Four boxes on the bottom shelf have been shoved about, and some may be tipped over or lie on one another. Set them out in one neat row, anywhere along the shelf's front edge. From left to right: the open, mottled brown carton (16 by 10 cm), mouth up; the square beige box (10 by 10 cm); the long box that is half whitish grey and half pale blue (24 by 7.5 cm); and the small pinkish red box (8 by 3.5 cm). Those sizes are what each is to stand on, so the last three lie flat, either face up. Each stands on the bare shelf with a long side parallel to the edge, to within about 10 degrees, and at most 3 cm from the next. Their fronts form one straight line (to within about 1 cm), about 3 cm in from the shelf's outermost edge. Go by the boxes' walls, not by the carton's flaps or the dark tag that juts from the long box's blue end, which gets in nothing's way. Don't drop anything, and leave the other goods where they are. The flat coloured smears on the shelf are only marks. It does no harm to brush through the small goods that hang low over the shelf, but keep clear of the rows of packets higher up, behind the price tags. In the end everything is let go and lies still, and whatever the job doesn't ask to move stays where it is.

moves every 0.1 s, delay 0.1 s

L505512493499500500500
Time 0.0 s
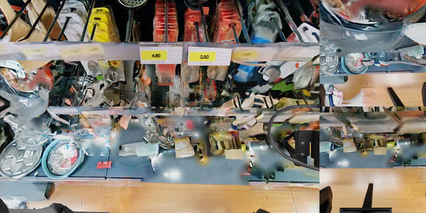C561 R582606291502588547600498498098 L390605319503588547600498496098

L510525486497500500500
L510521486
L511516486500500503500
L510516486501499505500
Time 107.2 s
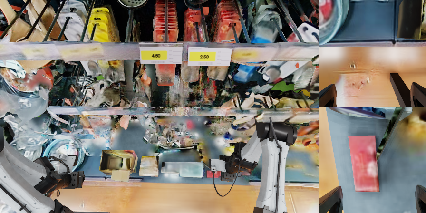C561 R577767305476597508512495599076 L402726291502597524600499498075

R513474502503523500500
R514477503503525499500
R516476507505527499500
R517475510506527499500
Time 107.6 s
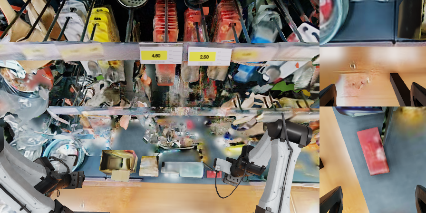C561 R580760300477597510534498594076 L402726291502597524600499498075

R518475511506528498500
R518475510506528498500
R518475510506528498500
R518475508505528498500
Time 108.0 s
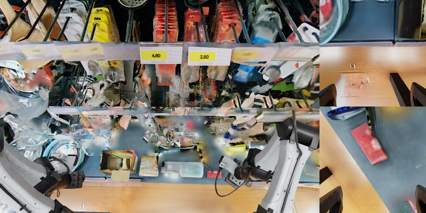C561 R583753298480597517558498582076 L402726291502597524600499498075

R519476508505528498500
R520476507505528497500
R520476506505528497500
R520476505504528496500
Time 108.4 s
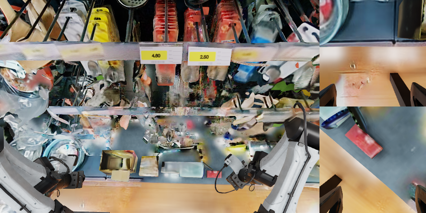C561 R586747296484596522578499563076 L402726291502597524600499498075

R521476505504528496500
R522476505504529496500
R523476504504529496500
R522476503504529496500
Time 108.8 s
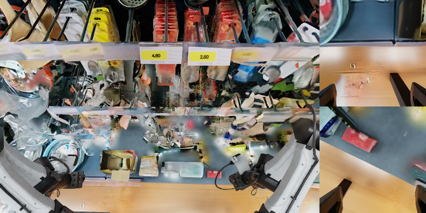C561 R589741293489596524592500540076 L402726291502597524600499498075

R522477503504529496500
R521477502503529496500
R518485502503523496500
R515493502502516495500
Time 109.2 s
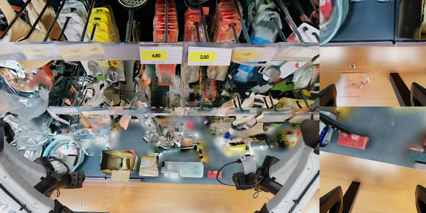C561 R591735291495597525599501513076 L402726291502597524600499498075

R512499502501511496500
R510502500501509496500
R507504497500508497500
R507504497500507497500
